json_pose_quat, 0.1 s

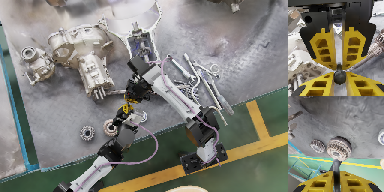R 343 -73 152, -12 57 -82, -51 -74 -44, 7. L 315 -56 157, 86 -40 -31, -51 -73 -46, 12. Camera 130 -64 1187, 20 -7 -98, -33 -94 0
{"right": {"position": [0.343, -0.073, 0.152], "rotation": [0.272, -0.923, 0.238, 0.135], "gripper": 0.007}, "left": {"position": [0.315, -0.056, 0.157], "rotation": [0.021, -0.722, 0.368, -0.586], "gripper": 0.012}}

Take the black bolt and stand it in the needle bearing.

{"right": {"gripper": 0.020}, "left": {"position": [0.314, -0.056, 0.157], "rotation": [0.020, -0.721, 0.367, -0.588], "gripper": 0.000}}
